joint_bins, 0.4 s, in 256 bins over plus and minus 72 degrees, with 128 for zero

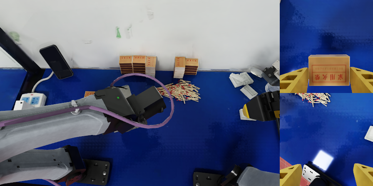R joints -35 80 64 -86 -28 -52, 191 -269 157, 11 49 -86, 28 -85 -45, 64. L joints -54 76 42 -49 -20 -75, 173 84 63, 34 11 -93, 37 -93 3, 49. Camera -12 -13 619, 45 11 -89, 11 -99 -7

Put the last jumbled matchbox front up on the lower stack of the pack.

128 128 128 128 128 128 177 178 93 118 124 145 200 114
